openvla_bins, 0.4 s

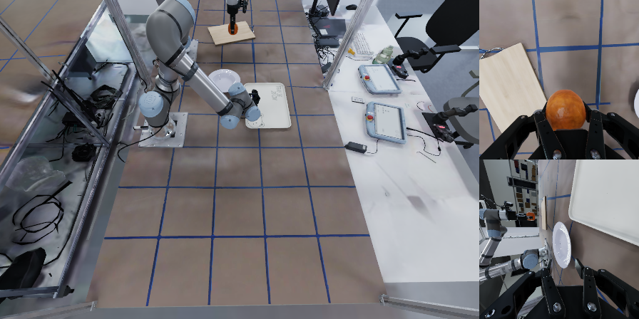R -36 -403 1250, -34 -58 74, 12 75 65, 50. L -47 -911 1476, -1 49 87, -1 87 -49, 63. Camera 1005, 2 -48 -88

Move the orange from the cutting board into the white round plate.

128 128 128 128 128 128 156 115 205 85 128 128 128 73
